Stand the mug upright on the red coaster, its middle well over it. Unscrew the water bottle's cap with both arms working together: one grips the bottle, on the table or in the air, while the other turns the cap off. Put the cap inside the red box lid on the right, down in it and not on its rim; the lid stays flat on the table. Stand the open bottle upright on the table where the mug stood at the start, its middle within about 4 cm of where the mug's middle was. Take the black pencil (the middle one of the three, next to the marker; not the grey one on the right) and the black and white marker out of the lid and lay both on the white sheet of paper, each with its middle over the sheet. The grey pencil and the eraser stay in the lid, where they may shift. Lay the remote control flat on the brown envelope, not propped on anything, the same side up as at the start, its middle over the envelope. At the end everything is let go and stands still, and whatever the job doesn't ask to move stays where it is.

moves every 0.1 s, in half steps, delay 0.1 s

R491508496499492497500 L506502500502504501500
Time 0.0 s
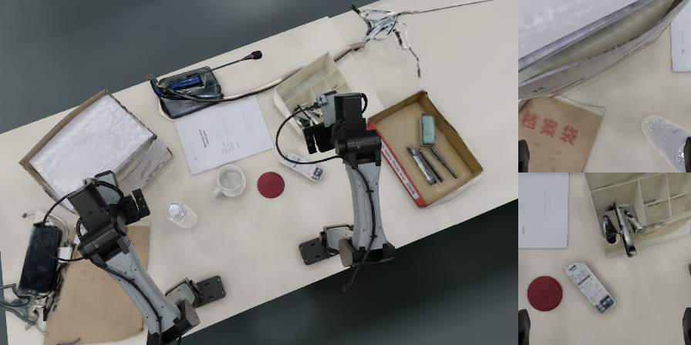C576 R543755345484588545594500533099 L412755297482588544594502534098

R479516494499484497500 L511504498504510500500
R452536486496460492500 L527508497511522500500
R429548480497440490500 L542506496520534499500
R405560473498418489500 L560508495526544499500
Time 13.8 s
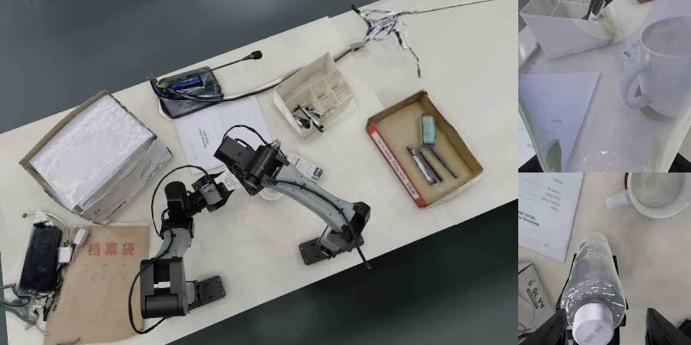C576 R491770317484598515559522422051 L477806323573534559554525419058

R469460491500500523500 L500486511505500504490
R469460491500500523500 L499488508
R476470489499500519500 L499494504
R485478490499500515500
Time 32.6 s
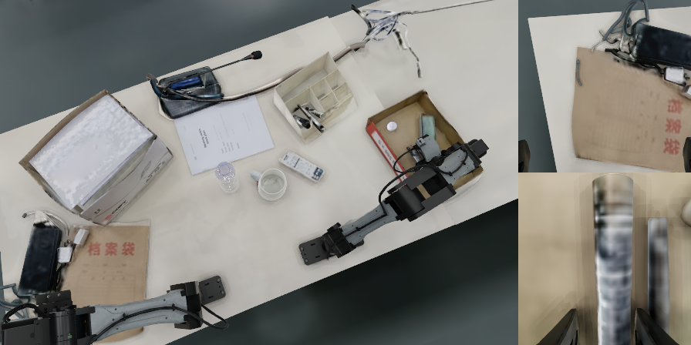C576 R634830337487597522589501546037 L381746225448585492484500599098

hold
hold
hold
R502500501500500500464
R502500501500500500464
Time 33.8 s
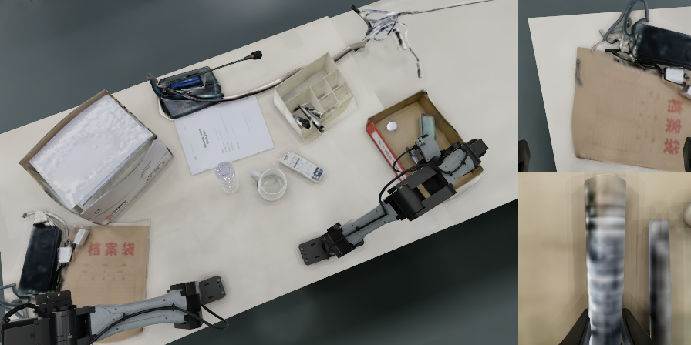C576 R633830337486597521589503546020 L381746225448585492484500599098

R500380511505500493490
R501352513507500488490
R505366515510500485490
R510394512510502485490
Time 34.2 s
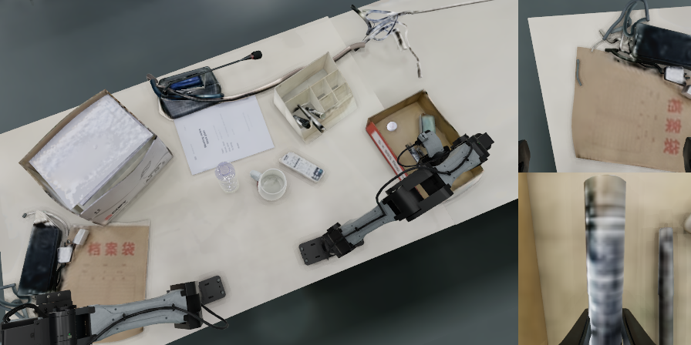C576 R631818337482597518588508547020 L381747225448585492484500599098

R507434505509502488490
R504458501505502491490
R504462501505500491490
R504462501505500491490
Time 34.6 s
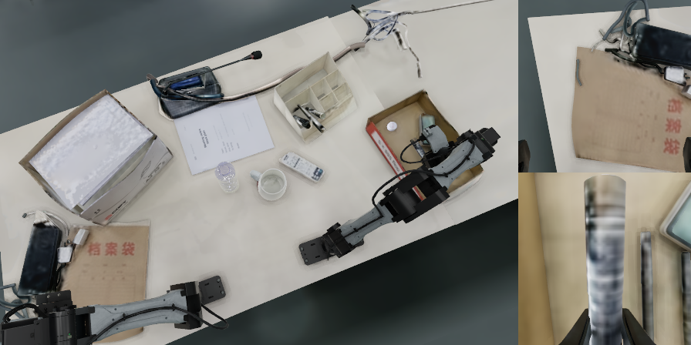C576 R631812338484597520588505546020 L381747225448585492484500599098

R504462501505500491490
R504462501505500491490
R504464501505500493490
R506472502505500493490
R504488501
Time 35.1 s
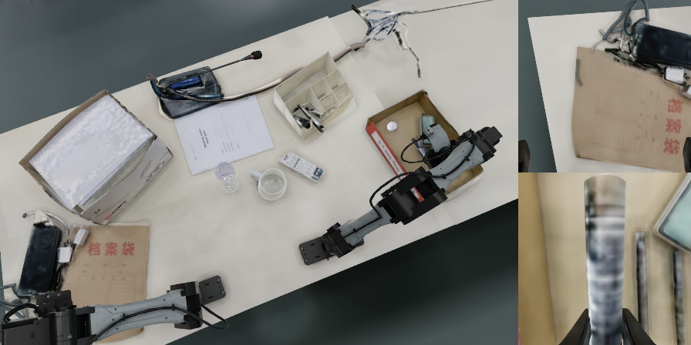C576 R632808338487597521589502546020 L381747225448585492484500599098

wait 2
R499504497
R499504497
R499504497
R499504497
R499504497
R499504497
R499504497
R498504499
R485494501
R473482503
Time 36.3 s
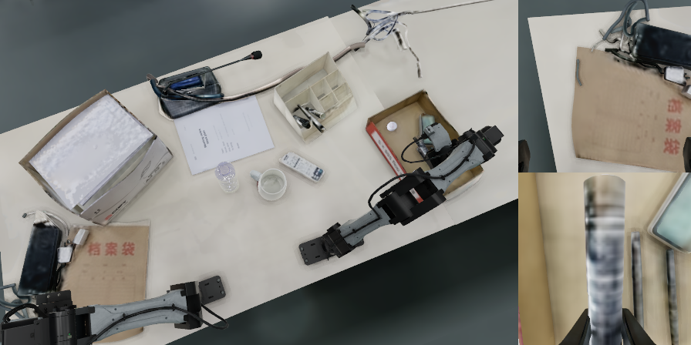C576 R632807338488597522589501546020 L381747225448585492484500599098

R443454509
R417430516
R387422522
R371428526500500500490
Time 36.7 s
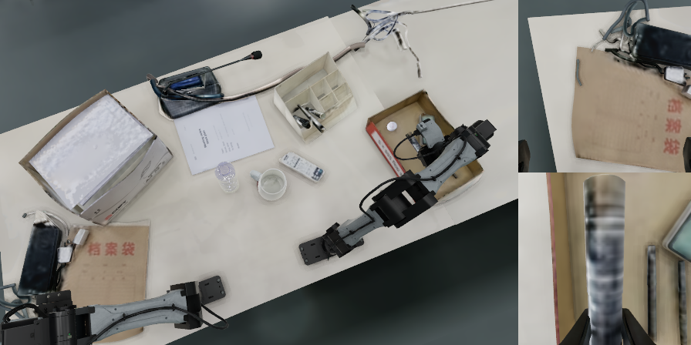C576 R622799340488597522588500548020 L381747225448585492484500599098

R354456524497500501490
R347480526497500503490
R342498522495502502490
R345502527497502501490
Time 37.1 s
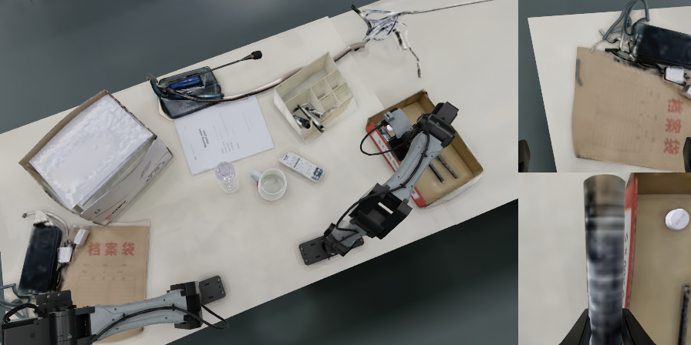C576 R596791345486597521584500554020 L381747225448585492484500599098

R345504527497504501490
R346504528497506501490
R347504526496506500490
R349506527496508500490
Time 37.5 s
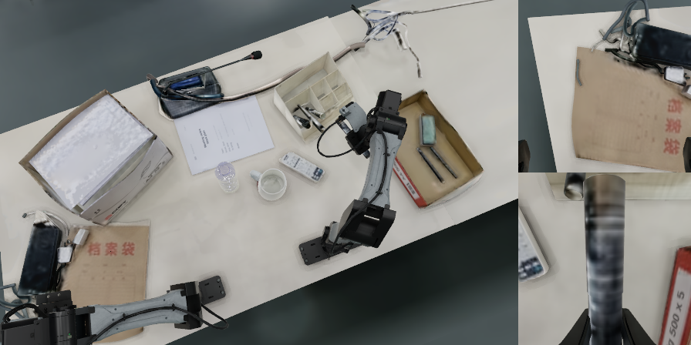C576 R567790349485597520580500560020 L381747225448585492484500599098

R348506529497508501490
R350506529498508499490
R349508533496508499490
R346506545497508497490
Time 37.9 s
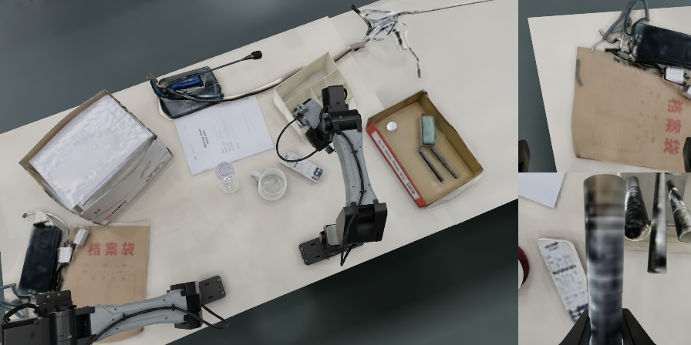C576 R539790352483597519577501564020 L381747225448585492484500599098

R345506549499508497490
R345506549501508498490
R345508549501506498490
R344510546501504498490
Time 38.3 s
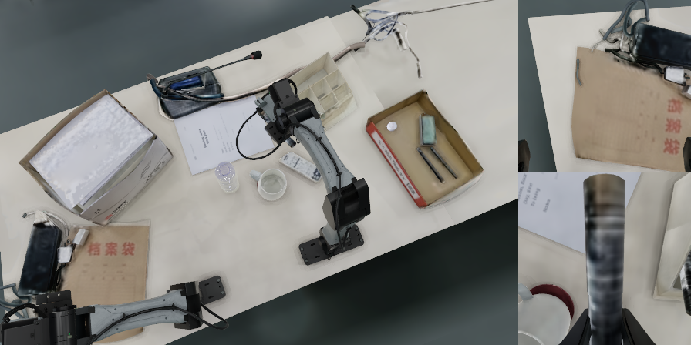C576 R511790358482597518574501567020 L381747225448585492484500599098

R359532539
R373552536500504496490
R401588531500506496490
R419614529501506496490
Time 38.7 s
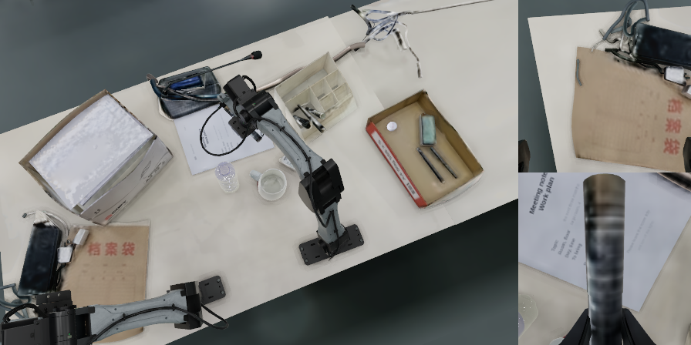C576 R487794362482597517573501569020 L381747225448585492484500599098

R438630522500506496490
R455646511495506492490
R473646505493504489490
R483638500493504489490
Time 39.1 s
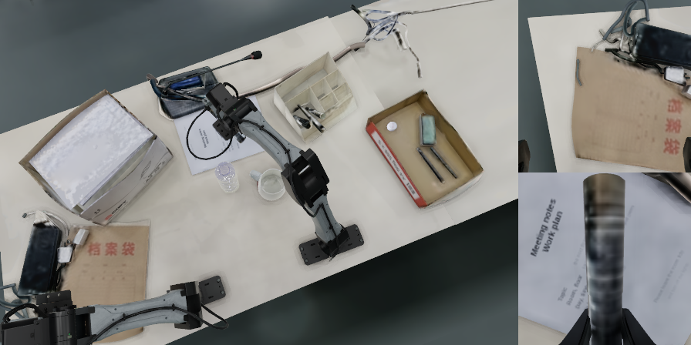C576 R475811366480596520574501568020 L381747225448585492484500599098

R494614498495504492490
R499596497496502492490
R503576497496502492490
R503564497496502492490
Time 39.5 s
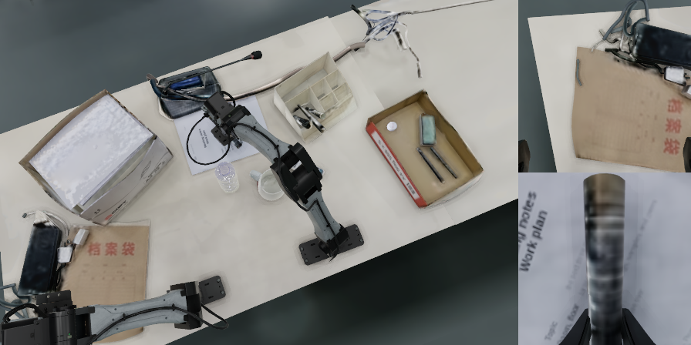C576 R473824367481596519574501567020 L381747225448585492484500599098

R503552497496500492490
R501544496498500493490
R503540497498500493490
R504538495498500493490
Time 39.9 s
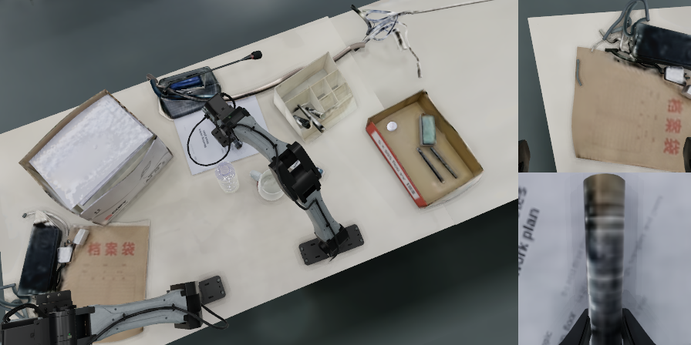C576 R473827367481596519574501567020 L381747225448585492484500599098

R503536497498500493490
R501534496498500493490
R501530496498500495490
R501520498
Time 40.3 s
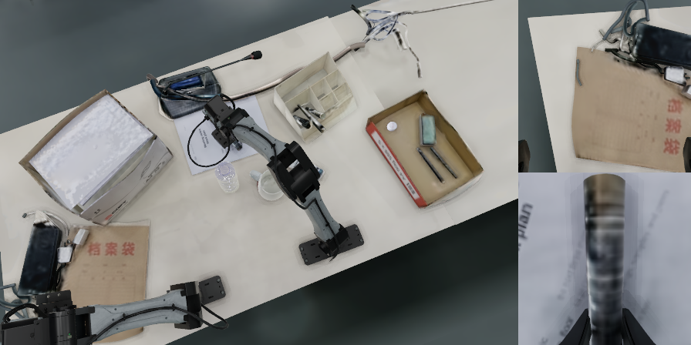C576 R473830366483597519574500567020 L381747225448585492484500599098

R502508501499502497525
R502506501499502497525
R502504501498500499518
R499504497
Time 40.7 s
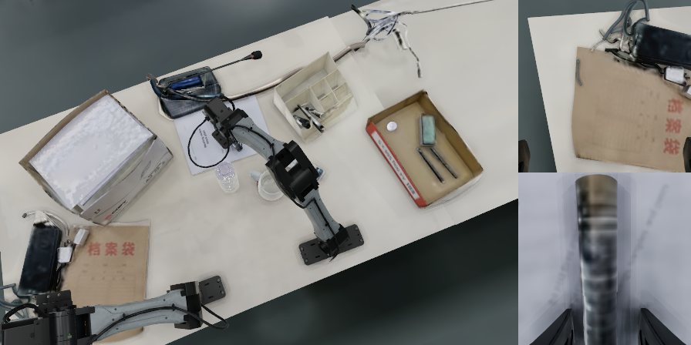C576 R474831367485597520575498566043 L381747225448585492484500599098

R497504497
R497504497
R497504497
R497504497
R499504497
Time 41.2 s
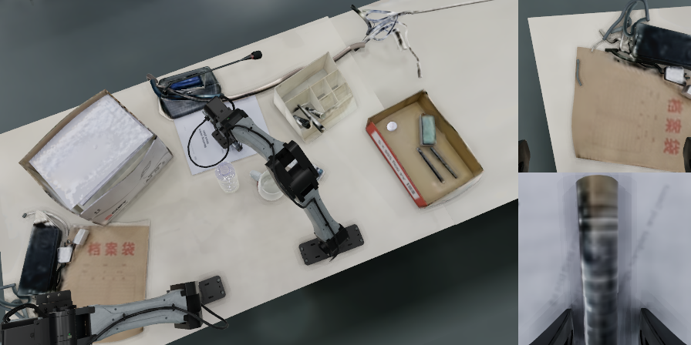C576 R474831367485597519575499566043 L381747225448585492484500599098

R499504497
hold
hold
hold
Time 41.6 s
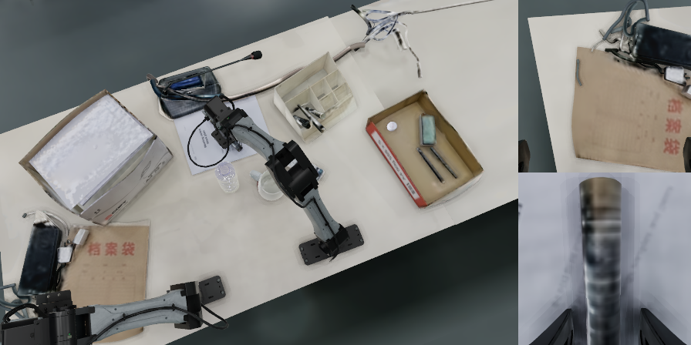C576 R473831367484597518575500566043 L381747225448585492484500599098

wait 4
R503496497
R503490497
R507466494
R510440495
R520398499
R524356509511502506500
R537318520519502511500
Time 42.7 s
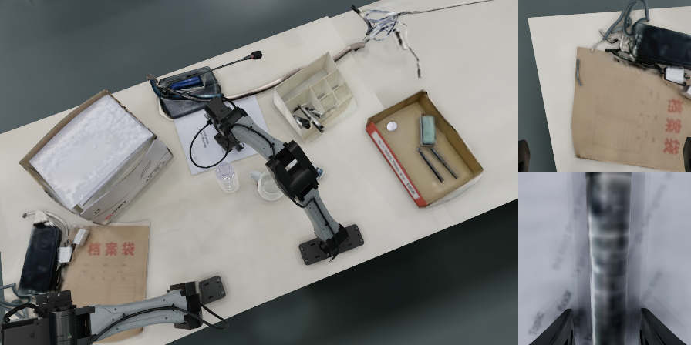C576 R478830361491599508574501567043 L381747225448585492484500599098

R555290529526502516500
R589308525528504517500
R612342514526504516500
R644394492520504510500
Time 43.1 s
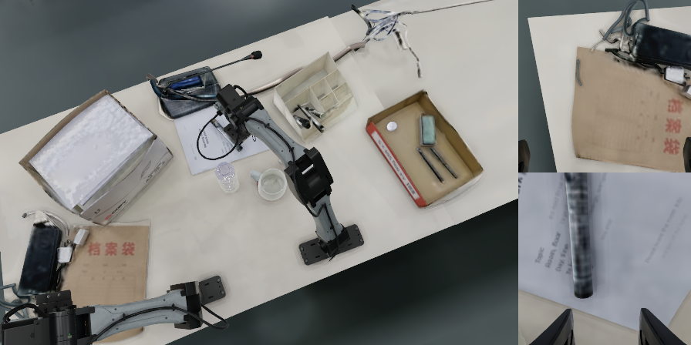C576 R488809362488599511575502566043 L381747225448585492484500599098

R661432479515502506500
R667452475514502503500
R663454480518500504500
R661456479519500505500
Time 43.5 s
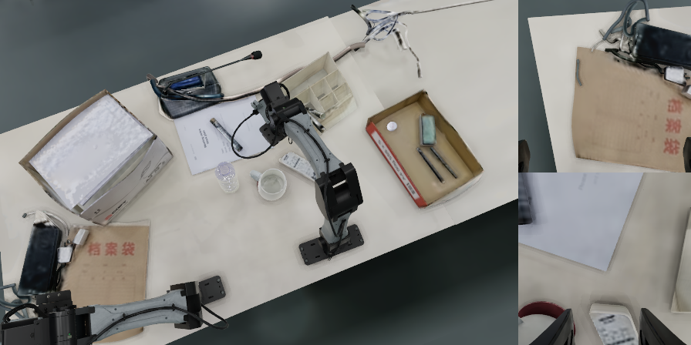C576 R516804358487599511579503561043 L381747225448585492484500599098

R661458479520498503500
R660460477518498503500
R660464477519496501500
R661468470517494500500
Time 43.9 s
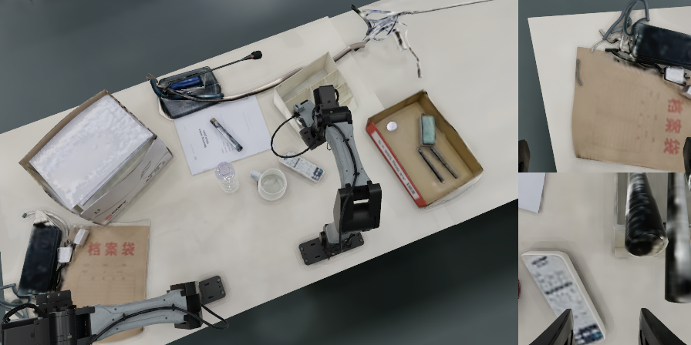C576 R544803354485598513583505556043 L381747225448585492484500599098

R660470466516492497500
R658472467517490496496
R658472467515490495500
R659474470515490493500
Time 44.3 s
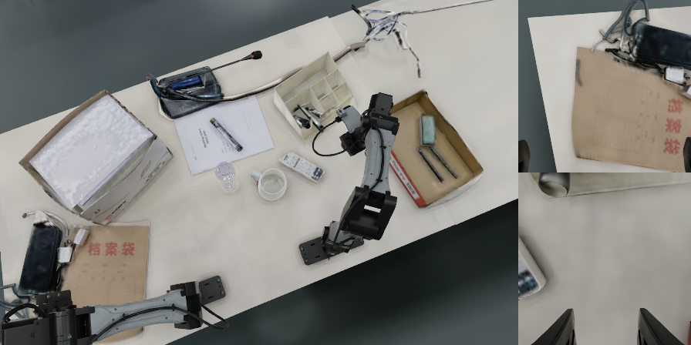C576 R573802348484598515586506551041 L381747225448585492484500599098

R663474480515490493500
R663476480514490490500
R665474481514492490500
R662484477512492490500
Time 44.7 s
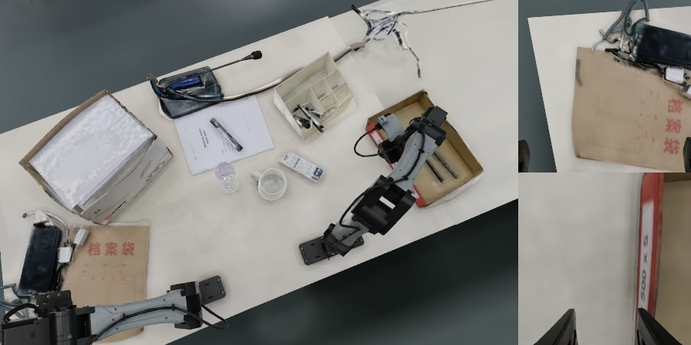C576 R600803343482597516587508549040 L381747225448585492484500599098

R662492477511492487500
R653514474509492488495
R645528473509492488495
R622540475506492489500
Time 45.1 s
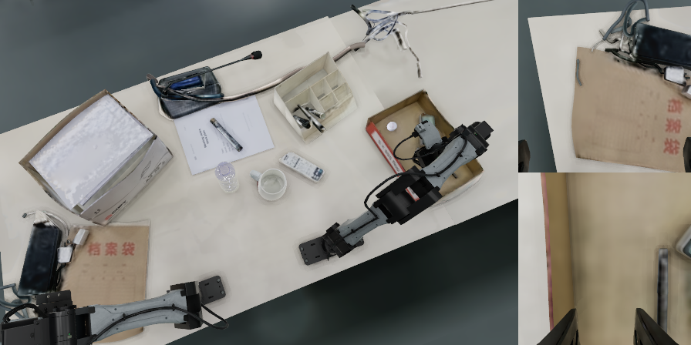C576 R627808339482597519587507548036 L381747225448585492484500599098

R605546482507492488500
R574536496507492488500
R554524503507494486500
R536500507507496486500
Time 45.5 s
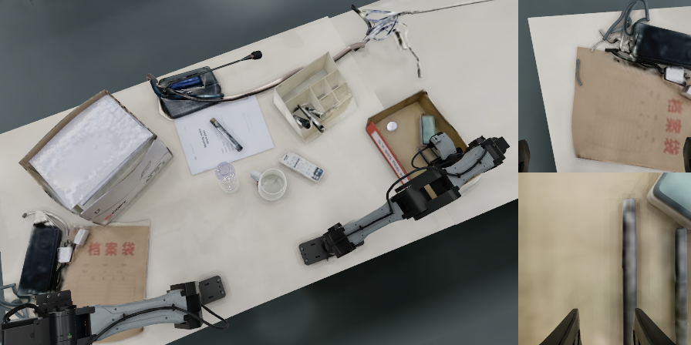C576 R640821335480596518586508550035 L381747225448585492484500599098

R528484506507498488500
R522476504505500487500
R522476504505500487500
R521474501505500487500
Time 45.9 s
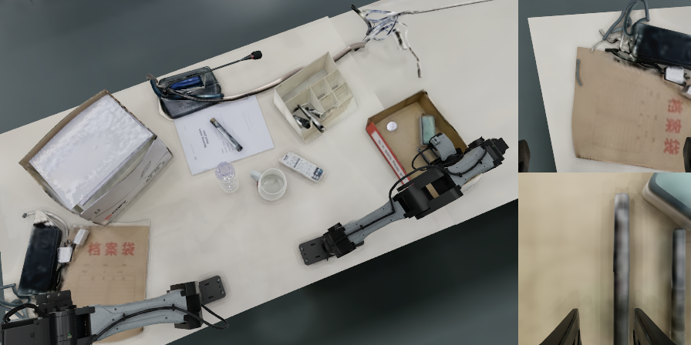C576 R642824336480596519585507552035 L381747225448585492484500599098

R519474501504500489500
R519474501504500489500
R519474501504502489500
R519474501504502489500
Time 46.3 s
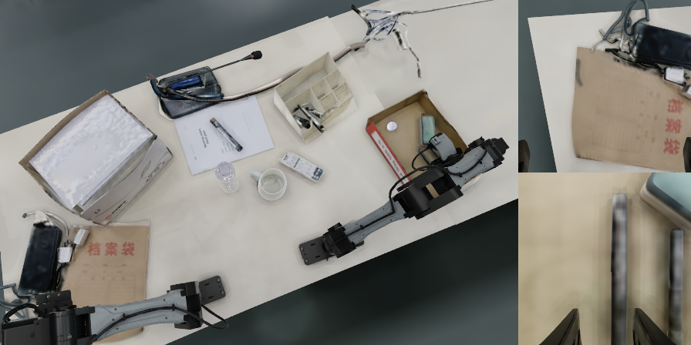C576 R642824336481596519585506552035 L381747225448585492484500599098

R515474499504502491500
R511476500503500493500
R508476501503500493500
R507478503503500493500
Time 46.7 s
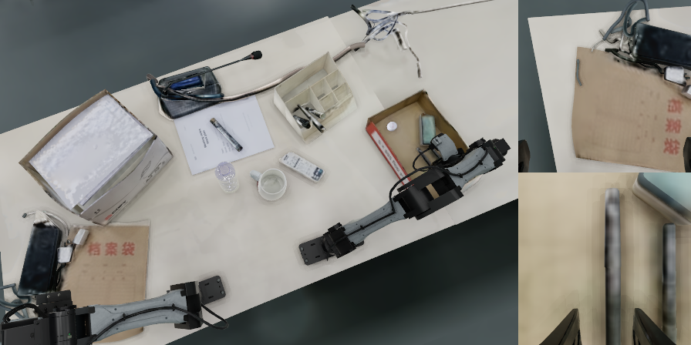C576 R643823336483596520585505552035 L381747225448585492484500599098

R506484502
R503494499
hold
hold
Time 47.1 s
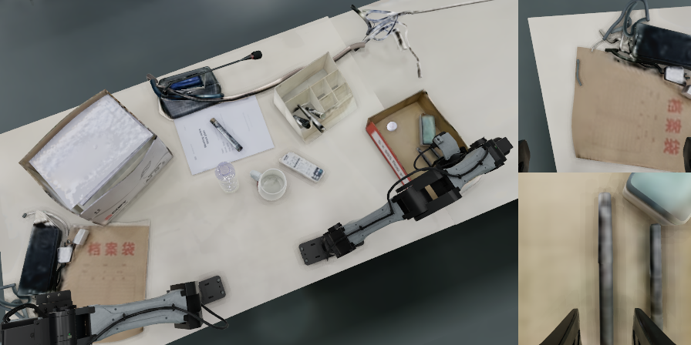C576 R644820336485597522586501552035 L381747225448585492484500599098

hold
R499510502
R497518503
R493534506
R485548505496500505500
R475560504495500509500
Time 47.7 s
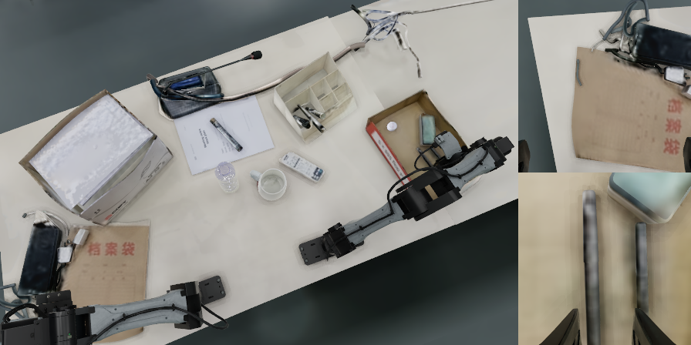C576 R647821338490597524585497552035 L381747225448585492484500599098

R473568503493502512500
R471564502493502512500
R470560501493500514500
R467556498490500515500
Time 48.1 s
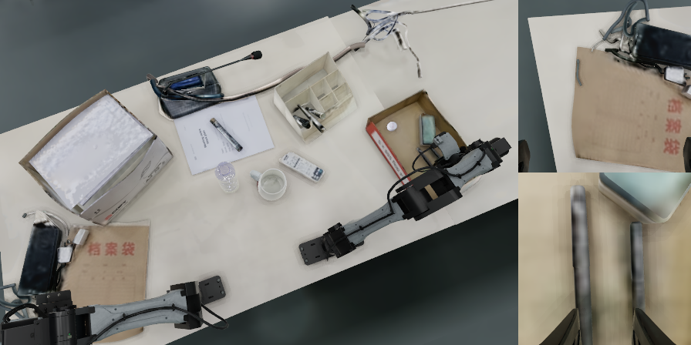C576 R647824338492597525586494551035 L381747225448585492484500599098

R468552499490500515500
R469552497490500515500
R469552497492500516500
R472552496493502514500
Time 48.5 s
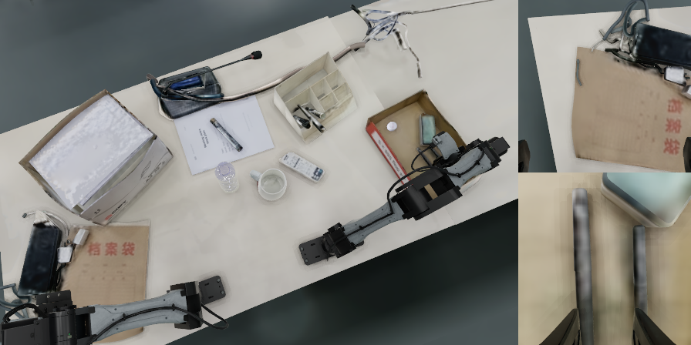C576 R647824339492597524585494552035 L381747225448585492484500599098

R472552496493502514500
R475544497493500512500
R485524499495500507500
R494506500
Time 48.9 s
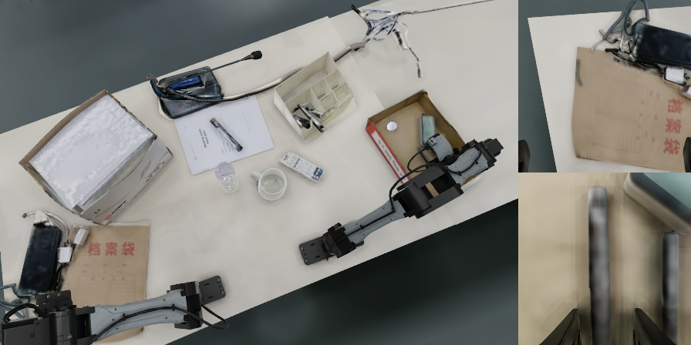C576 R644830338486597521586501552035 L381747225448585492484500599098

R496502500
R496502500
R496502499
R496502499
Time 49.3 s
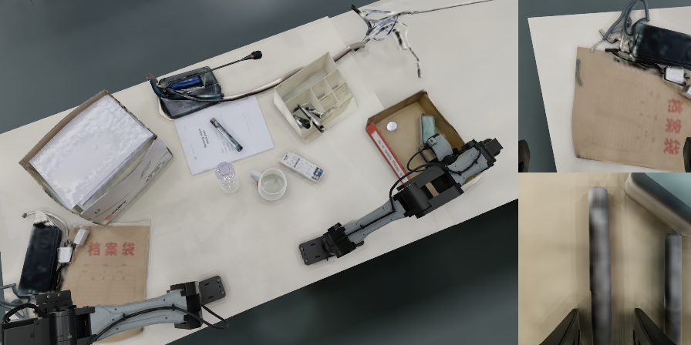C576 R644831338486597521586501551035 L381747225448585492484500599098

hold
hold
R496502499
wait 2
R496502499
R496502499499500502466
R496502499499500502466
R496502499499500502490
R498502499499500502490
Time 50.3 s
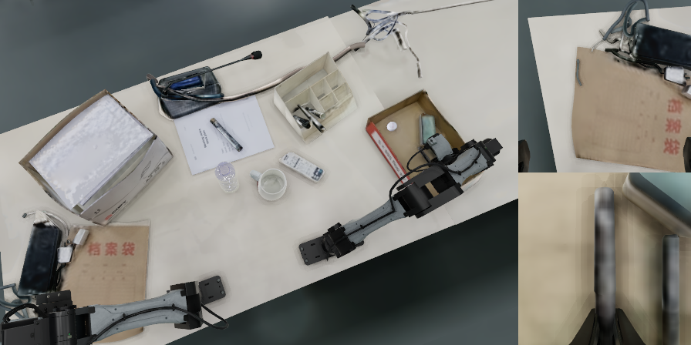C576 R644831338487597521586500551012 L381747225448585492484500599098

R498502499499500502490
R498494499
R498484499
R496450500
R495418502
R510376512505500491490
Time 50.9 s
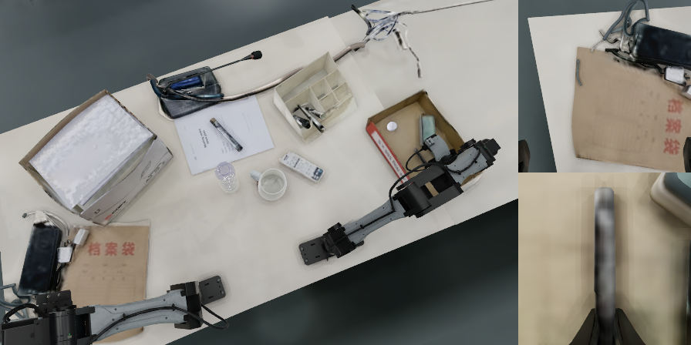C576 R640830337480596518585508551012 L381747225448585492484500599098

R520344520511502483490
R526358522514502480490
R526380521515502478490
R525416514513502481490
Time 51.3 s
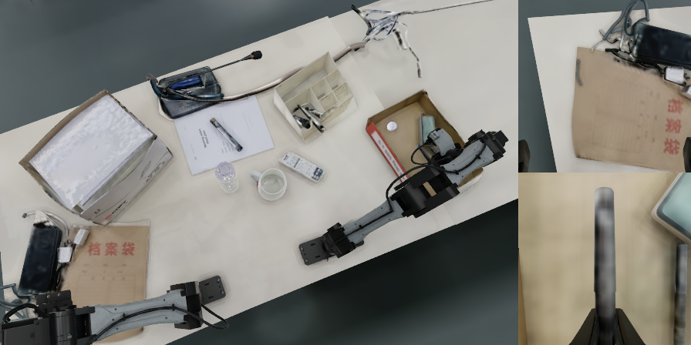C576 R638816337479596516585510552012 L381747225448585492484500599098

R522438510510502485490
R520444510510502485490
R522444510510502485490
R520444510510502485490
R522444508510502485490
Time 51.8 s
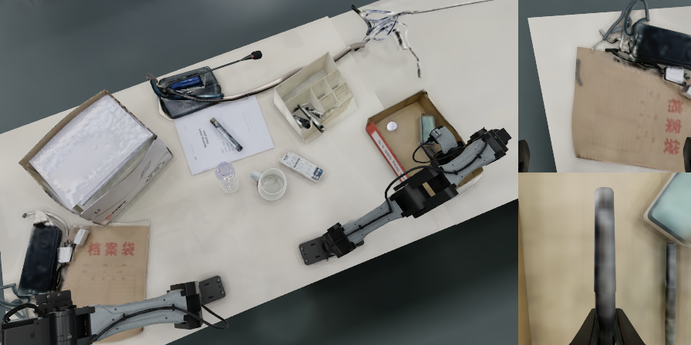C576 R639814338480596517585509552012 L381747225448585492484500599098

R517450506509500486490
R512466502507500492490
R506486500
hold
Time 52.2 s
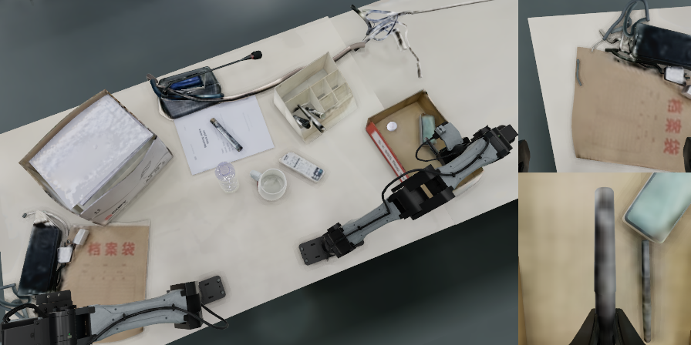C576 R641807339486597521586501552012 L381747225448585492484500599098

R500504500
R499506502
R499504502
R500504500
R499504502
R499506502
R500506500
R500506500
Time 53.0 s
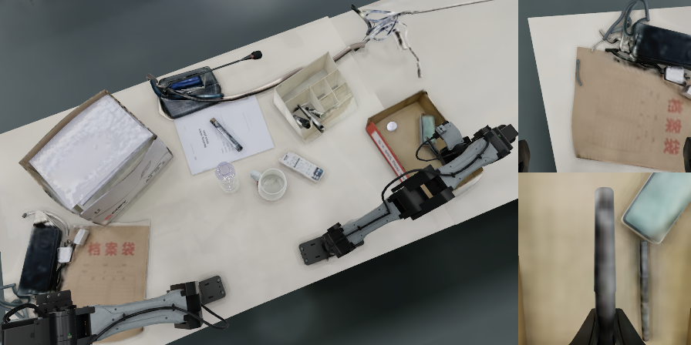C576 R641807340486597521586501552012 L381747225448585492484500599098

R500506500
R501506498
R489496500
R475486504
R443458511
R413430515
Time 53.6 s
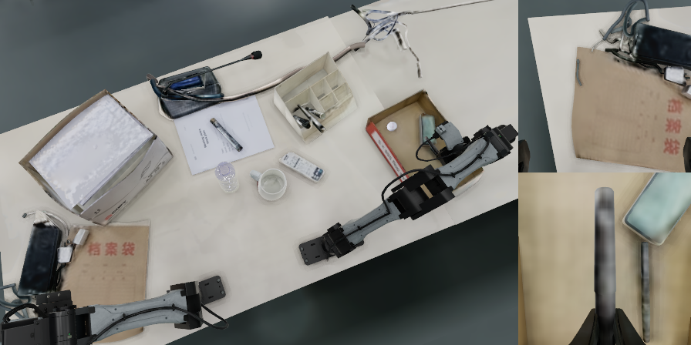C576 R640806340485597521585502552012 L381747225448585492484500599098

R378412525
R360410531502502494490
R344440529
R336468526497506501490
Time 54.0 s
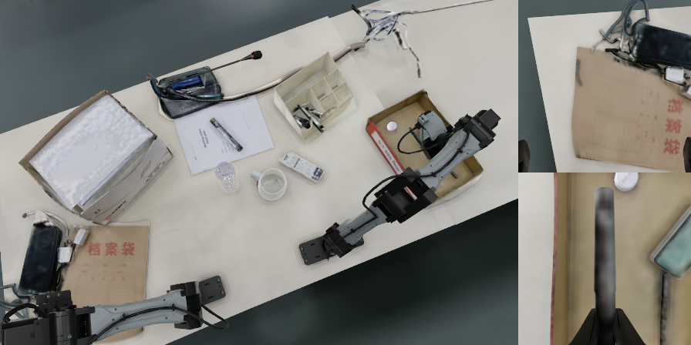C576 R621794344486597521583500555012 L381747225448585492484500599098

R333490523497508503490
R336498526498510499490
R337500524496512499490
R340500523496514499490
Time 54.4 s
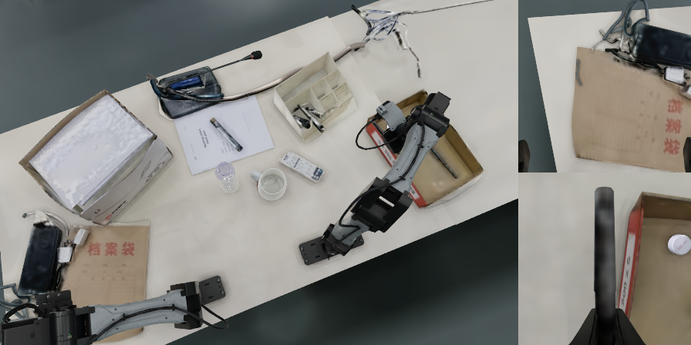C576 R591791351483596521581501559012 L381747225448585492484500599098

R343502520496516499490
R346502519497516497490
R347502520495516496490
R350504523497518497490
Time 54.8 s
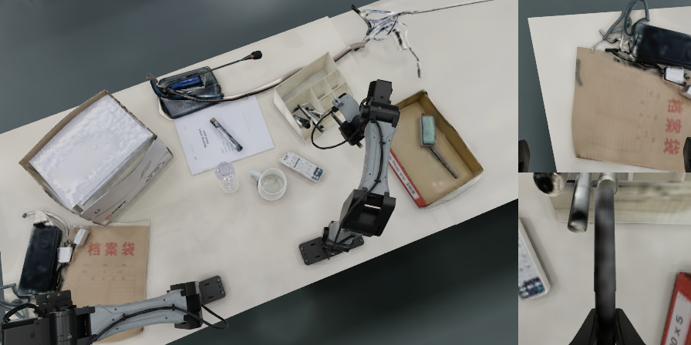C576 R562791356482596520579502562012 L381747225448585492484500599098

R352504526498518495490
R353504533500518496490
R352504541500518496490
R354506543500518496490
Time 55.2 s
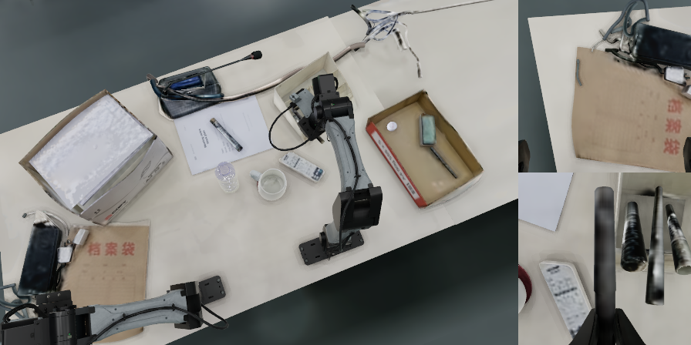C576 R534790360482597518578502563012 L381747225448585492484500599098

R355510544502518494490
R359514541502516494490
R378540535502516494490
R397564530502516494490
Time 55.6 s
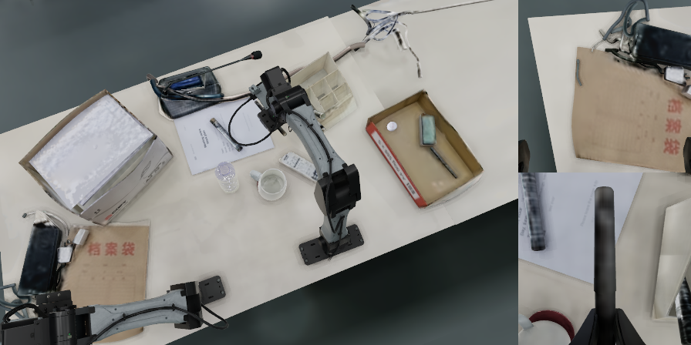C576 R507792366482597518578503563012 L381747225448585492484500599098

R422596526502514494490
R438616524502512494490
R457626512501512492490
R472640500495510490490
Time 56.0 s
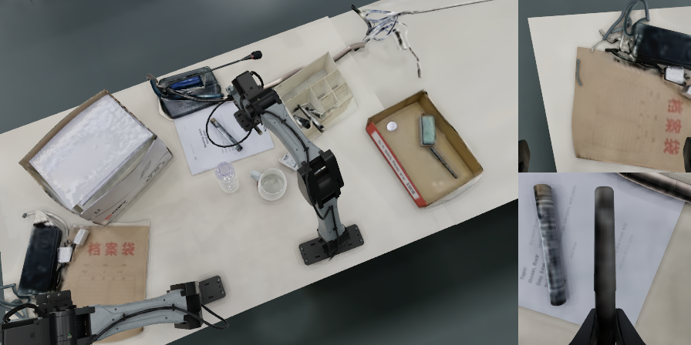C576 R491805371481596521579503561012 L381747225448585492484500599098

R487630495496508488490
R496616492495508490490
R505590491497506490490
R507572492499506491490
